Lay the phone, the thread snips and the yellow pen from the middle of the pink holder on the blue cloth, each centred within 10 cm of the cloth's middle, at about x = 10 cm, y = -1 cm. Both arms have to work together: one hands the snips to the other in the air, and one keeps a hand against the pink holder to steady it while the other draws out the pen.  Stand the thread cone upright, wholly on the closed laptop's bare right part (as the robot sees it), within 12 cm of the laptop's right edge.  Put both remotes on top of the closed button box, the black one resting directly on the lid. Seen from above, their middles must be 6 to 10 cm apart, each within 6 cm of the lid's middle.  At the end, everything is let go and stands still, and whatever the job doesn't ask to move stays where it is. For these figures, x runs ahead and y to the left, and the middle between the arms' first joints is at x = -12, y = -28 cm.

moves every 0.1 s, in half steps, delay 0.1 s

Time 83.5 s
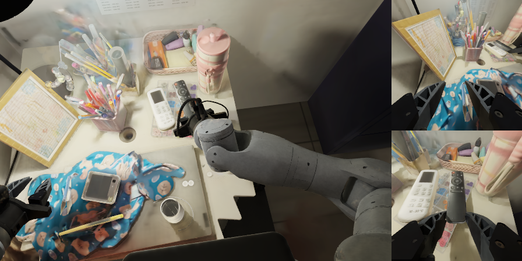C568 R497698341476574563594500535038e585641274 L407671287506564577600500492041e434629164

R499508498500500500514
R499504498500502500513
R497504495500500500510
R497504495
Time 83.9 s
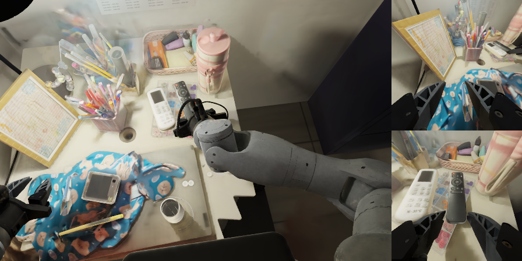C568 R497699342477574563594500535049e585641274 L407671287506564577600500492041e434629164

R499504496
hold
hold
hold
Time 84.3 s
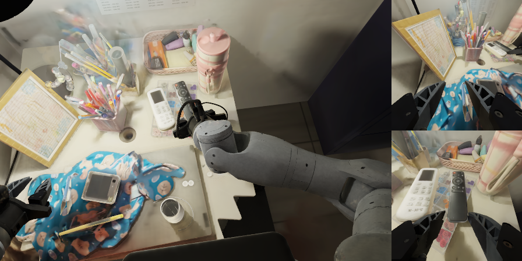C568 R497700341476574563594500535049e585641274 L407671287506564577600500492041e434629164

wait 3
R505486489
R509470476
R513460470
R516456473
R527440479
